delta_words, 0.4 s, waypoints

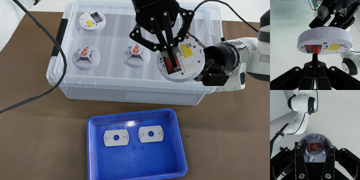R 94 458 315, -76 -43 -49, 59 -11 -80, 45. L 70 405 297, 34 66 -67, 94 -27 20, 0. Camera 910, -1 87 50, 100 1 0

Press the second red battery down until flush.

R left 1 up 3 tipaway 0 close 40 L right 6 down 9 near 1 tipnear 1 open 1
